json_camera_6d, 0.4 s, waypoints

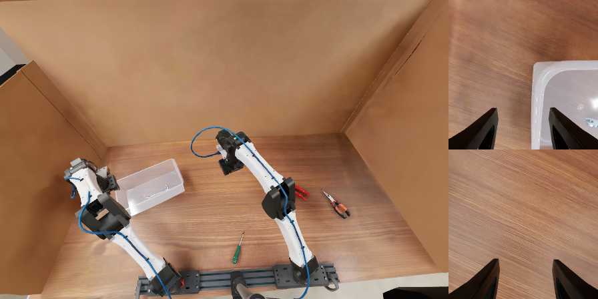R 24 104 864, -10 55 83, 89 -32 32, 46. L -544 201 889, 0 47 88, 88 -42 22, 45. Camera 900, -3 -62 -78
{"right": {"position": [0.024, 0.104, 0.864], "rotation": [-0.446, -0.770, 0.456, 0.889, -0.324, 0.324], "gripper": 0.046}, "left": {"position": [-0.544, 0.201, 0.889], "rotation": [-0.477, -0.776, 0.412, 0.879, -0.422, 0.222], "gripper": 0.045}}

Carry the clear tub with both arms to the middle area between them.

{"right": {"position": [0.024, 0.104, 0.864], "rotation": [-0.446, -0.770, 0.457, 0.890, -0.324, 0.322], "gripper": 0.046}, "left": {"position": [-0.535, 0.207, 0.896], "rotation": [-0.473, -0.762, 0.443, 0.881, -0.422, 0.215], "gripper": 0.046}}
